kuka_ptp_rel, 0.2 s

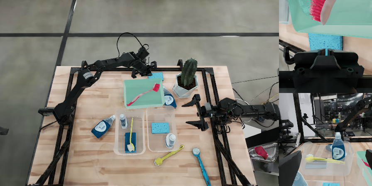R joints 2 5 1 5 -5 3, -23 -215 211, -11 99 3, 99 12 -4, 80. L joints 38 145 117 -33 20 -59, 306 -59 44, 0 -62 -79, -1 79 -62, 3. Camera -297 13 1043, 42 0 -91, 0 -100 0

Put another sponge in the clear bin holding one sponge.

L: PTP_REL {A1 -0.02, A2 0.48, A3 -0.47, A4 0.90, A5 -0.01, A6 -0.01}
L: GRIP(0.0)
